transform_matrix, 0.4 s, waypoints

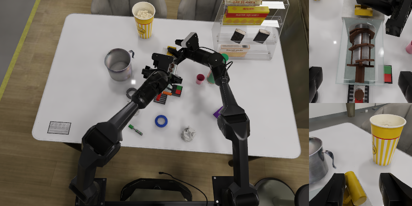R 622 -25 188, 56 78 -29, 81 -58 0, 38. L 468 18 199, 63 -13 -77, -21 -98 -1, 89. Camera 13 40 978, 38 1 -92, 6 -100 1
right matrix: 0.175 0.813 0.555 0.622 0.237 -0.582 0.778 -0.025 0.956 -0.005 -0.295 0.188; gripper: 0.038
left matrix: 0.747 -0.215 0.629 0.468 -0.169 -0.977 -0.134 0.018 0.643 -0.006 -0.766 0.199; gripper: 0.089

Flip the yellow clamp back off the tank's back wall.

right matrix: 0.182 0.800 0.572 0.622 0.243 -0.601 0.762 -0.038 0.953 0.000 -0.304 0.193
left matrix: 0.745 -0.211 0.632 0.468 -0.157 -0.977 -0.141 0.018 0.648 0.006 -0.762 0.198
